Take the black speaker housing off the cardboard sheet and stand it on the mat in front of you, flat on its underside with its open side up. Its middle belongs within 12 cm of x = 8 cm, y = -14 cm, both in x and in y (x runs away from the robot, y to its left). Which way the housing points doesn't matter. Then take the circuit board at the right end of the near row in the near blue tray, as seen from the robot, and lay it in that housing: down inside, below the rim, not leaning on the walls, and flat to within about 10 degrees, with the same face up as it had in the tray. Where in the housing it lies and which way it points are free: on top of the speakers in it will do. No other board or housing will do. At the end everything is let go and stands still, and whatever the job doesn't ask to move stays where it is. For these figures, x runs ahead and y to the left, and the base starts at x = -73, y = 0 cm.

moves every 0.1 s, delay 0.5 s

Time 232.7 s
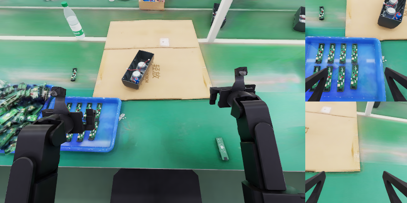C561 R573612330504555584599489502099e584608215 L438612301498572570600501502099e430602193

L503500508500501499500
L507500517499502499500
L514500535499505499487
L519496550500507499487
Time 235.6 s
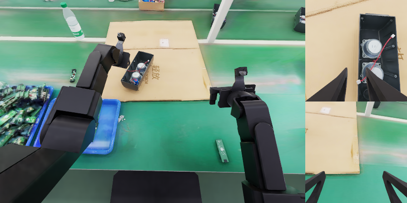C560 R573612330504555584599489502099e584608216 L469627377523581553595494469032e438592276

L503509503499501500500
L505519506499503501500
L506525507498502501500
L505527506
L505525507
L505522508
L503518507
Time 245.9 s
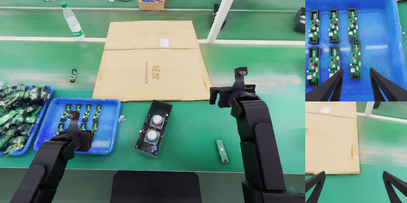C561 R573612330504555584599489502099e584608216 L436639290503583555600501494046e417594188

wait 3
L500501502
L500502505
L500502506
L501501508
L501499512501501499500
L501498513
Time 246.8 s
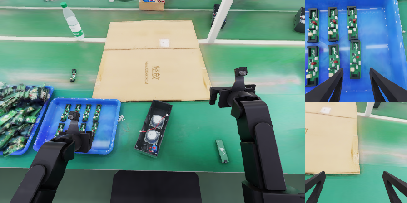C561 R573612330504555584599489502099e584608216 L436640289503584555600501494046e417593187

L501499512
L502501510
L502500510
L501500510
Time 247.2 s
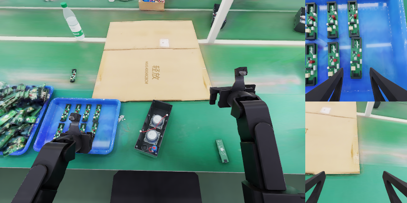C561 R573612330504555584599489502099e584608216 L436642289503585553600501494046e417594188

L502501510
L502501510
L503501510
L503501510
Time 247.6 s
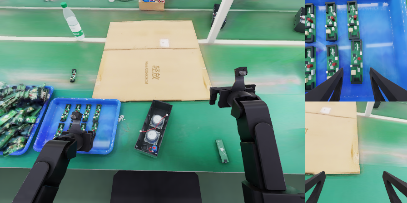C561 R573612330504555584599489502099e584608216 L436644291503585553600501493046e417594189

L503500509
L503501509
L503502510
L503501510
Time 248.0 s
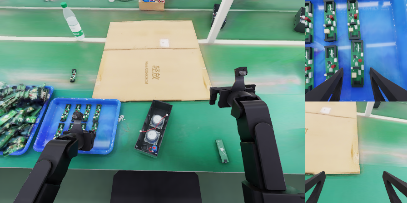C561 R573612330504555584599489502099e584608216 L435646292503585553600501493046e417595191

L503501509
L504501510
L504501510
L500500500500500500500
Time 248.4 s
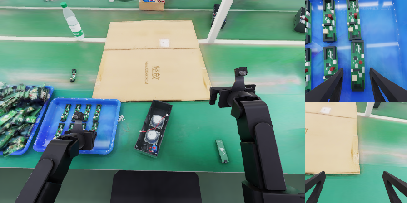C561 R573612330504555584599489502099e584608216 L435648293503585553600501493046e417595191

L500500500
hold
L500499502
L500499502501500500460
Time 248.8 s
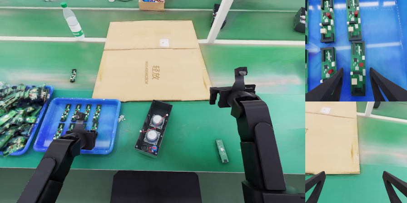C561 R573612330504555584599489502099e584608216 L435649293503584554600501493046e417596192

L500499502501500500460
L500499501500500500468
L500499501500500500476
L500499502500500500476
L500499501500500500476
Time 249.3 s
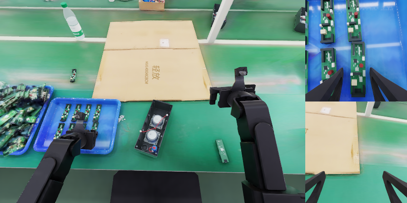C561 R573612330504555584599489502099e584608216 L436649293503584554600501493039e417596192

hold
hold
hold
hold
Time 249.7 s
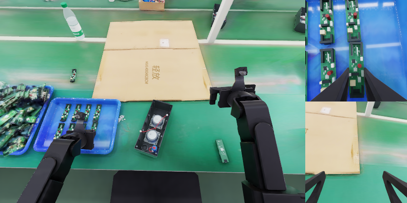C561 R573612330504555584599489502099e584608216 L436649294503584554600501493025e417596192

L500487500
L500476500
L511460502
L521449504504503499490
L545456506505508499490
L563469506504511499490
L579478507503513496490
L576476511505512496490
L573478510504511497490
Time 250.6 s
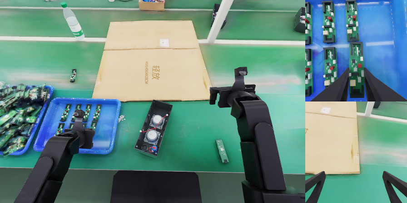C561 R573612330504555584599489502099e584608216 L438640293503586551600501493025e419597193

L574481509503511497490
L572486508503508496490
L566493507502504497490
L555502504500502498490
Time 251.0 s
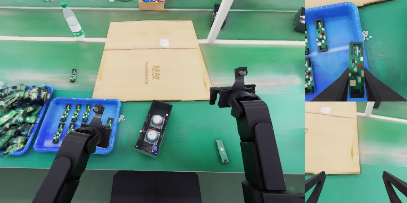C561 R573612330504555584599489502099e584608216 L459634293508586551598502480025e425601197

L548503504
L532502504
L526500503
L513497504
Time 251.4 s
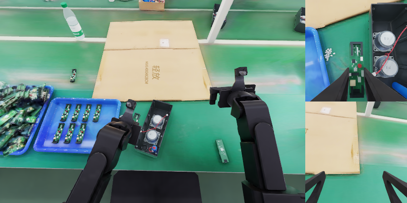C561 R573612330504555584599489502099e584608216 L489630296515584552595502469025e441608205

L506495504e498500507
L501494505e495500507
L501494504
L498497502
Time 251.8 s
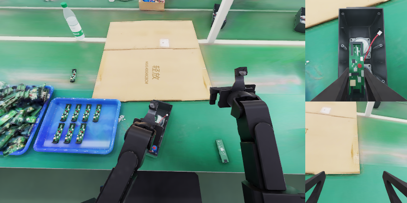C561 R573612330504555584599489502099e584608216 L503633296516585551595501468025e453610207

L497497502
L498497502
L498497502
L500497501
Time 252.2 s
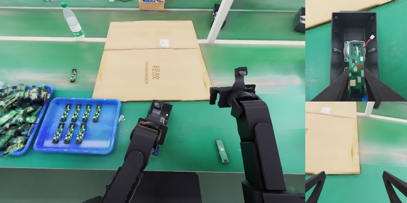C561 R573612330504555584599489502099e584608216 L505632297517584551595500468025e454611209

L500498501
hold
hold
hold
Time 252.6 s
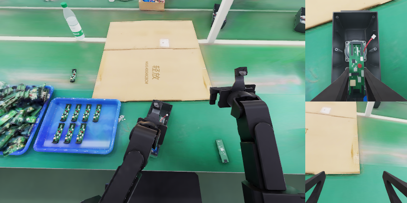C561 R573612330504555584599489502099e584608216 L505633297517584551595500468025e454611209

hold
L499502499
L498504498
L498505497
L498507496499499500490
L498509495e491498500
L498509495e490499502
L498510494
L500508498
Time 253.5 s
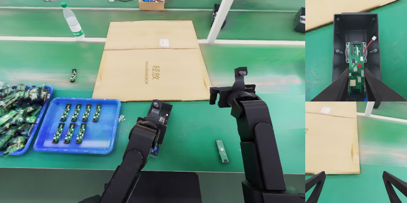C561 R573612330504555584599489502099e584608216 L504632298518583552595500468025e452611209

L501507498
L500509497
L500510497
L500509497
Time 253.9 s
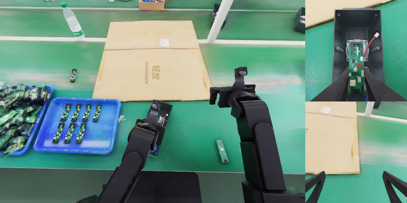C561 R573612330504555584599489502099e584608216 L503635297517583552595500468025e450611209

L499510496e493499502
L499510497e493499502
L499508498
L501506499
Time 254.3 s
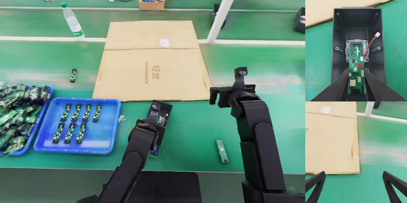C561 R573612330504555584599489502099e584608216 L504636297518583553595500468025e450610210

L502505499
L501507499
L501507499
L500508499
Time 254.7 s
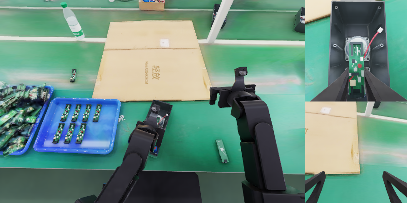C561 R573612330504555584599489502099e584608216 L503639296517584552595500468025e448610210

L500500500500500500490
L500500500
hold
hold
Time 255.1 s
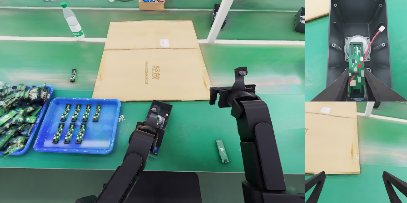C561 R573612330504555584599489502099e584608216 L504640297518583553595500468025e448610210

L500500500500500500514
L500500500500500500512
L500500500500500500511
hold
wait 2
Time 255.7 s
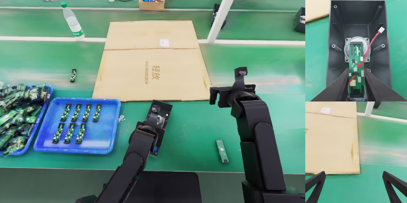C561 R573612330504555584599489502099e584608216 L504640297518583553595500468025e448610210

hold
L500489498
L500478496
L497459496504500499500
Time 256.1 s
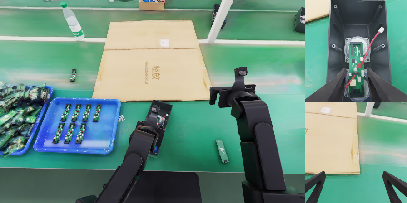C561 R573612330504555584599489502099e584608216 L504640297518583553595500468036e448610210

L494448495507500498500
L486451493510499496500
L479460490512499496500
L480475486509499497500
L484481489506499498500
L492488494503499498500
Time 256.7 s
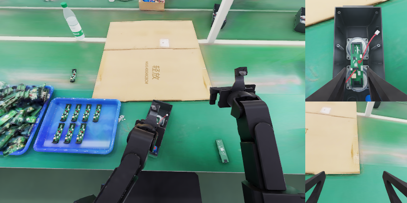C561 R573612330504555584599489502099e584608216 L502629296518582554595500468036e446610209

L496494496
L498499495
L498500495
L498500495
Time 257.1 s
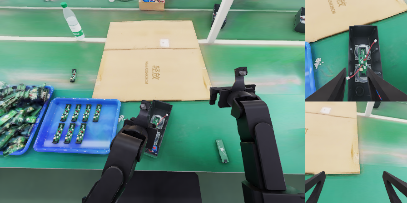C561 R573612330504555584599489502099e584608216 L496618293521574564595501469036e441608205

L498499495
L499499496
hold
hold
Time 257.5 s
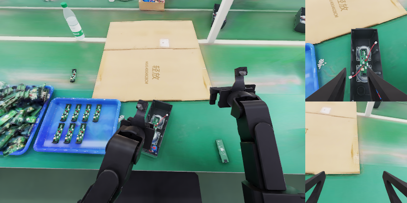C561 R573612330504555584599489502099e584608216 L496616293521572566595501469036e440608204

hold
hold
hold
hold
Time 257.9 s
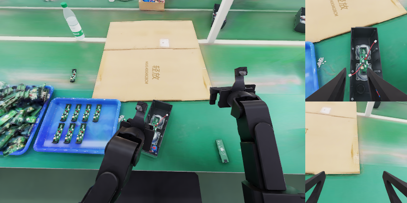C561 R573612330504555584599489502099e584608216 L495616292521573565595500469036e440608203

hold
hold
hold
hold
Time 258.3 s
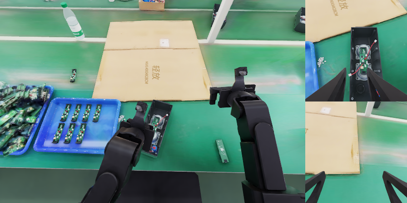C561 R573612330504555584599489502099e584608216 L495616292521573565595500469036e440608203

hold
hold
hold
hold
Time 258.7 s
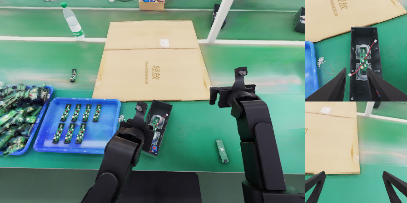C561 R573612330504555584599489502099e584608216 L495616292521573565595500469036e440608203

done
